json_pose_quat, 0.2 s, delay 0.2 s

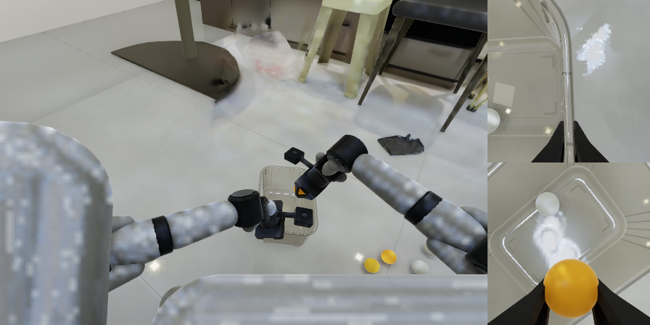R 504 -118 160, 23 25 -94, 70 -71 -2, 33. L 391 -38 118, 4 -35 -94, -98 15 -10, 7. Base. Camera 63 58 744, 69 0 -72, 0 -100 0
{"right": {"position": [0.504, -0.118, 0.160], "rotation": [0.072, -0.911, -0.374, -0.155], "gripper": 0.033}, "left": {"position": [0.391, -0.038, 0.118], "rotation": [0.098, 0.635, -0.752, 0.148], "gripper": 0.007}, "base": [0.000, 0.000, 0.000]}

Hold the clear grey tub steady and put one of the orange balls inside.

{"right": {"position": [0.526, -0.083, 0.126], "rotation": [0.075, -0.896, -0.409, -0.155], "gripper": 0.029}, "left": {"gripper": 0.002}}
